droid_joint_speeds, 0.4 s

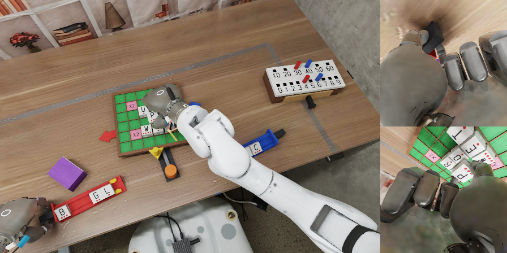R joints -47 -22 -35 -116 -77 -24 50, 550 -17 106, 15 1 -99, -99 5 -15, 30, tips -62 -144 230, -60 -184 231, -30 -138 133, -6 -138 135, 8 -150 123. L joints 99 58 -14 -117 40 -1 -14, 393 350 22, 0 0 -100, 99 14 0, 15, tips -60 153 217, -62 179 220, -35 150 122, -17 156 123, 5 158 114. Camera 173 11 783, 41 -15 -90, -35 -94 0

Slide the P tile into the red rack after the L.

[-0.25, -0.01, -0.22, -0.17, -0.29, -0.09, -0.27, 0.76, 0.000, 0.000, 0.000, 0.000, 0.000, 0.000, 0.000, 0.000, 0.000, 0.000, 0.000, 0.000, 0.000, 0.000, 0.000, 0.00, 0.00, 0.00, 0.00, 0.00, 0.00, 0.00, 0.89, 0.000, 0.000, 0.000, 0.000, 0.000, 0.000, 0.000, 0.000, 0.000, 0.000, 0.000, 0.000, 0.000, 0.000, 0.000]
